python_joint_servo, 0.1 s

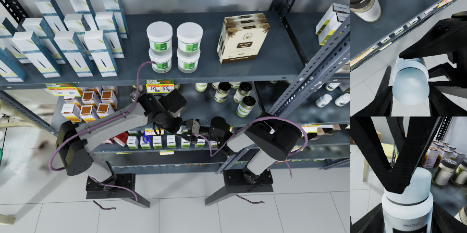R joints 44 94 14 70 -31 -19, 197 -1 132, 26 95 -14, 94 -22 24, 45. L joints -57 89 77 -59 0 -25, 189 20 177, 17 -28 -94, -54 -83 14, 38. Camera -158 25 905, 48 -2 -88, -4 -100 0
right.servo_j([0.769, 1.634, 0.245, 1.227, -0.533, -0.329])
right.gripper.move(0.045)
left.servo_j([-0.991, 1.551, 1.344, -1.029, 0.006, -0.432])
left.gripper.move(0.038)

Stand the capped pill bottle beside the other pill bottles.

right.servo_j([0.766, 1.629, 0.245, 1.250, -0.542, -0.337])
right.gripper.move(0.032)
left.servo_j([-0.996, 1.554, 1.319, -1.013, 0.003, 0.056])
left.gripper.move(0.024)
